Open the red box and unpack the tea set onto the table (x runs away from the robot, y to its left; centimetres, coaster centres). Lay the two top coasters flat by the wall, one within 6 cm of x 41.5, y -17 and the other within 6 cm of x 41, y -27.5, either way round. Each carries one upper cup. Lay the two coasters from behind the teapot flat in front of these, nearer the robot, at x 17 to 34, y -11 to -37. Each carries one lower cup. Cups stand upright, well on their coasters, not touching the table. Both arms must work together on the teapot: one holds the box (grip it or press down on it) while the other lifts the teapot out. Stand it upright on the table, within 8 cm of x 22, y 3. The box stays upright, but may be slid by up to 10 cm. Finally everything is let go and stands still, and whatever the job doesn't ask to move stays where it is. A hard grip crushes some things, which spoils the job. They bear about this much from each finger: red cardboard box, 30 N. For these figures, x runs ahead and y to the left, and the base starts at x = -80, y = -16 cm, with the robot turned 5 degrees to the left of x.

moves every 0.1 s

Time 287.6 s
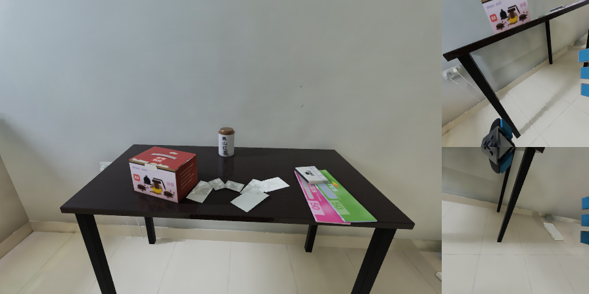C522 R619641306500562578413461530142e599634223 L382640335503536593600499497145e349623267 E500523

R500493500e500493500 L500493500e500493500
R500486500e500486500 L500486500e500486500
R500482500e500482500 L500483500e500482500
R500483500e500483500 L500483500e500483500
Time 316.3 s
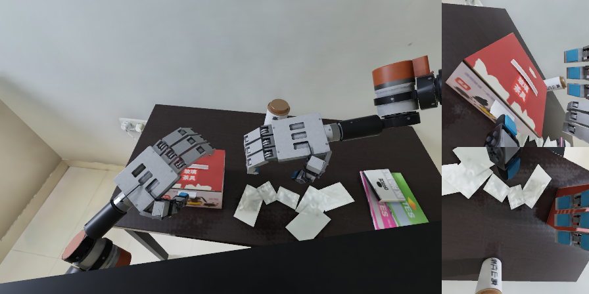C552 R544631331519595523585496447086e632532316 L475632325515587547525450583116e401637222 E492552

L481497504
L482503511
L489502511
L497501510
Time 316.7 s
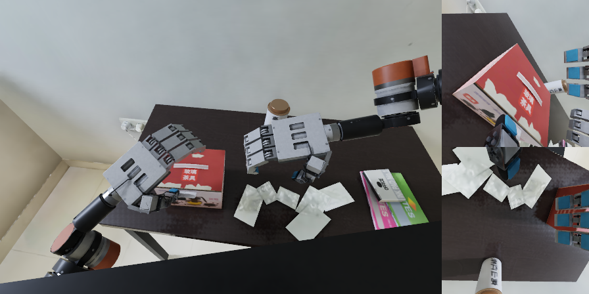C552 R544631331519595523585496447086e632532316 L469633329515587547526451583116e395638226 E492552

L499497508
L499494507
L500490506
L501486504
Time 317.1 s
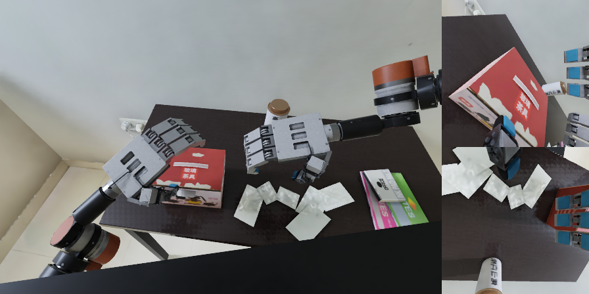C552 R544631331519595523585496447086e632532316 L469629331515587547526451583117e394637229 E492552

L500485503
L500486503
L500492495
L499498487
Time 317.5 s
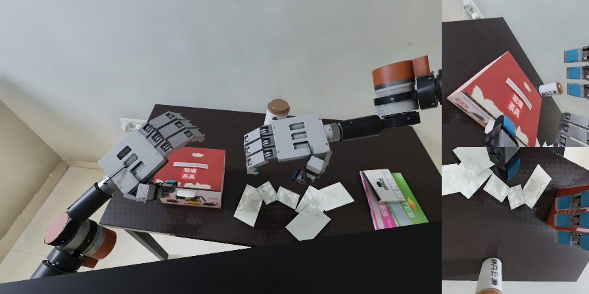C552 R544631331519595523585496447086e632532316 L469625330515587547526450583117e392637231 E492552

L499501491
L500500498
hold
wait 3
L500511500
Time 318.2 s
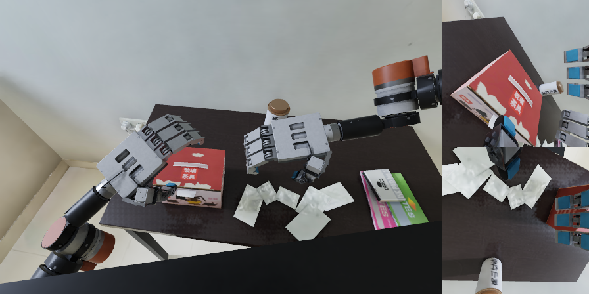C552 R544631331519595523585496447086e632532316 L469626329515587548526450583117e392638229 E492552

L499521500501501500500
L499519501
L500515503500501499500
L501507506
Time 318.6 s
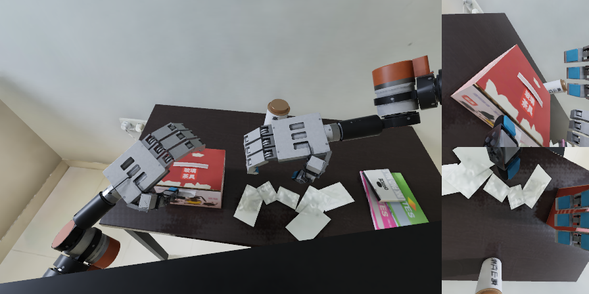C552 R544631331519595523585496447086e632532316 L469633330516586548527449582117e395638228 E492552

L500501508
L500495506
L500491504
L500494502
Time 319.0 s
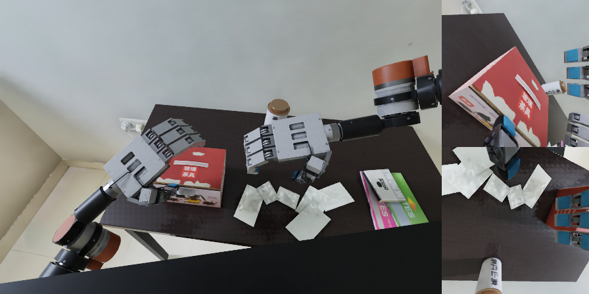C552 R544631331519595523585496447086e632532316 L469631332516586548527449582117e395637230 E492552

hold
hold
hold
L500496501
L500492502
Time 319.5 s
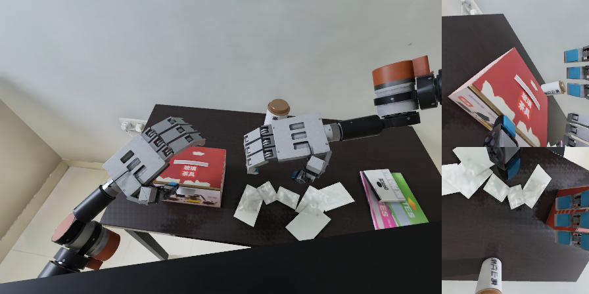C552 R544631331519595523585496447086e632532316 L469630333516586548527449582117e394637231 E492552

L501490502
L501489503
L500488503
L500488503
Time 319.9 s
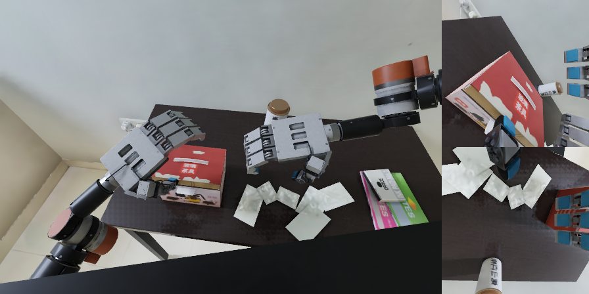C552 R544631331519595523585496447086e632532316 L469626334516586548527449582117e393637233 E492552

L500487504
L501486505
L500492496
L498498487
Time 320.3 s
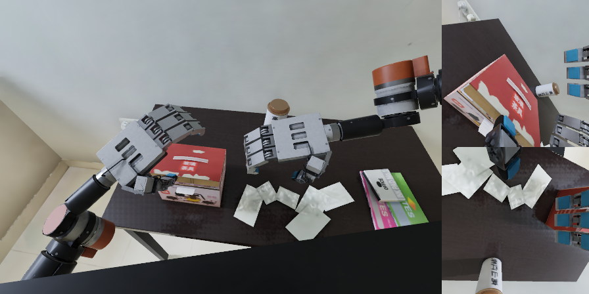C552 R544631331519595523585496447086e632532316 L469621333516586548527449582117e390637236 E492552

L499501491
L500501498
hold
hold
L501510501499503500500
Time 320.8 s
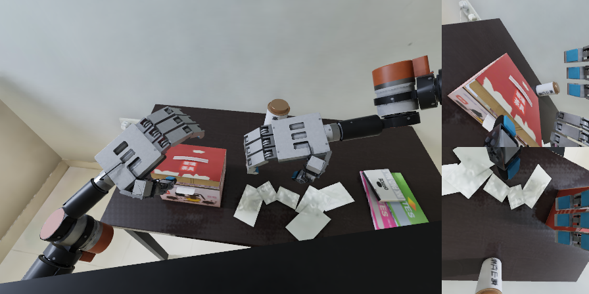C552 R544631331519595523585496447086e632532316 L469622332517586548528449582117e390637234 E492552

L501521502499505501500
L501513506
L501503510
L501492508
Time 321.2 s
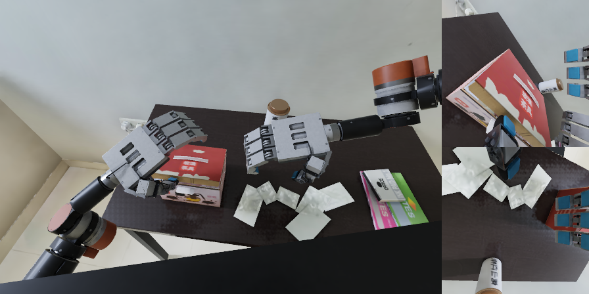C552 R544631331519595523585496447086e632532316 L470626334517587546531450581117e390636237 E492552

L501484506
L501482507
L501481508
L499487494
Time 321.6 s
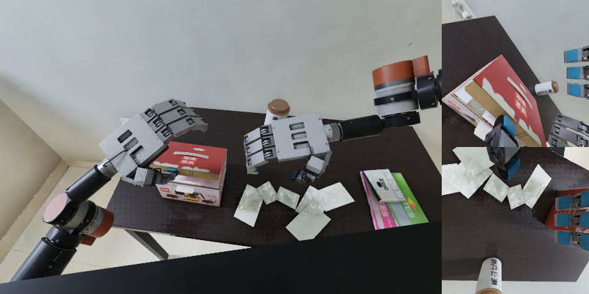C552 R544631331519595523585496447086e632532316 L470619336518587547531450581117e388635242 E492552

L497493481
L498498488
L499500498
hold
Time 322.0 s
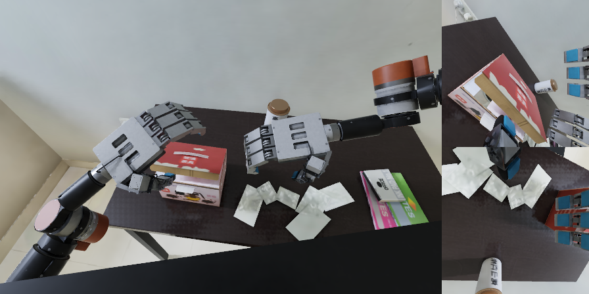C552 R544631331519595523585496447086e632532316 L469617332517587547531450581117e385636240 E492552

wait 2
L494513502500501499500
L487526505500502499500
L489523511
L493516515499501500500
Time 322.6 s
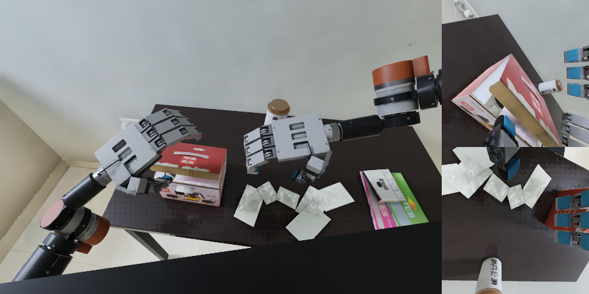C552 R544631331519595523585496447086e632532317 L465626336519587546532450580117e387636239 E492552

L500505519
L505496523
L509487525501499499500
L512481526
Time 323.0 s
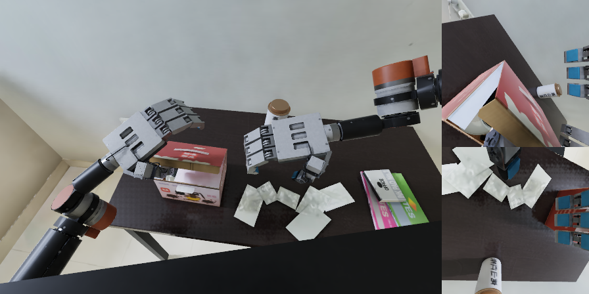C552 R544631331519595523585496447086e632532316 L467625344519586546532450580117e390634247 E492552

L509473526502497500500
L505467527503495500500
L505472535501494500500
L505477543499492502500
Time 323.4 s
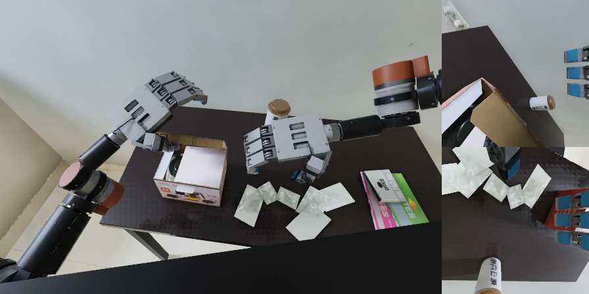C552 R544631331519595523585496447086e632532316 L471612360515586549525449582117e396627260 E492552

L502488548497491504500
L501498552496490505500
L496510549492489506500
L492521544488488507500
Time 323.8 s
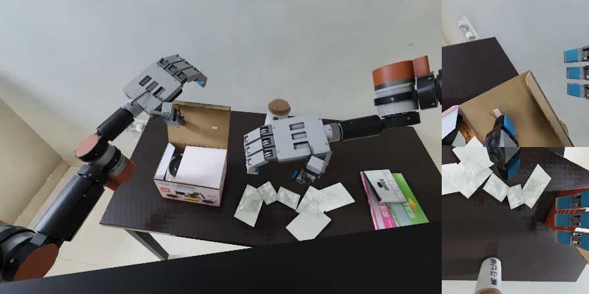C552 R544631331519595523585496447086e632532316 L470614380501590543516458589117e403618272 E492552

L494531537486488508507
L499536531485488507507
L501539520486491506505
L504536508488494504500
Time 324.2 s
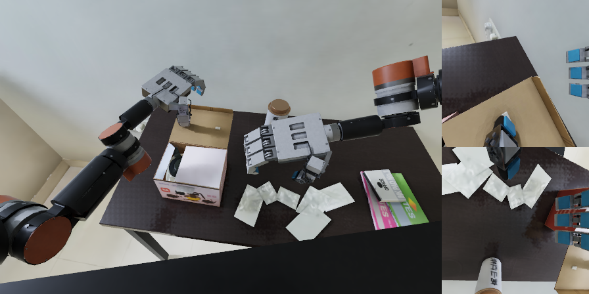C552 R544631331519595523585496447086e632532316 L468633394482597518503482598122e414604280 E492552

L501535502490496503500
L502534497491498501500
L502500494497502501500
R500502501 L501470492503505501500
